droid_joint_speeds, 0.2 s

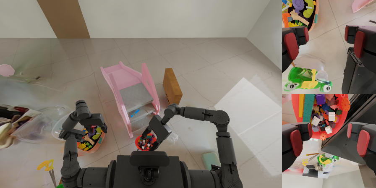R joints 16 87 150 77 143 -56 -74, 285 -15 509, -26 38 -89, -83 -56 0, 106. L joints -149 -61 126 -112 -72 133 -66, 384 441 520, 1 2 -100, 1 -100 -2, 106. Camera -65 25 1623, 63 2 -77, 2 -100 -1

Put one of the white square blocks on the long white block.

[-0.02, -0.02, -0.02, 0.02, -0.01, 0.03, -0.02, 0.00, 0.00, 0.00, 0.00, 0.00, 0.00, 0.00, 0.00, 0.00]
